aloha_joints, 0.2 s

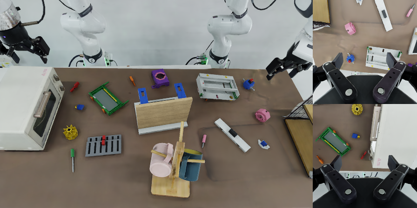R joints -7 -2 3 -85 -4 77 -5, 505 -451 403, -12 -6 -99, 6 -100 5, 88. L joints -8 -4 5 -96 0 88 -4, 516 458 340, -9 0 -100, 12 -99 -1, 88. Camera 1031 -35 884, -58 3 -81, 1 100 2
[-0.143, -0.069, 0.096, -1.676, 0.009, 1.538, -0.066, 1.00, -0.123, -0.027, 0.059, -1.478, -0.061, 1.348, -0.091, 0.99]

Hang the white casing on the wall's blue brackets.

[-0.150, -0.084, 0.088, -1.699, 0.020, 1.540, -0.034, 0.74, -0.123, -0.027, 0.059, -1.478, -0.061, 1.348, -0.091, 1.00]
